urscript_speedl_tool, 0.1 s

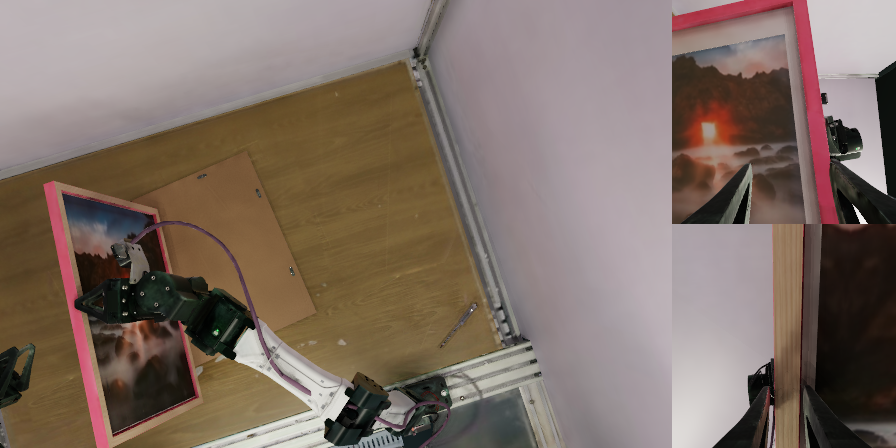R -394 862 -55, -98 17 -7, 17 98 -4, 13. L -525 911 -142, 60 0 80, -2 -100 1, 38. Camera 1233, 0 100 8, 100 0 0

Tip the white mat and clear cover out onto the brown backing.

speedl(in_tool([-0.035, 0.022, 0.121, 0.15, -0.05, -0.11]), a=5) # right
rq_move(255) # right
speedl(in_tool([0.000, 0.000, 0.000, 0.00, 0.00, 0.00]), a=5) # left
rq_move(147) # left
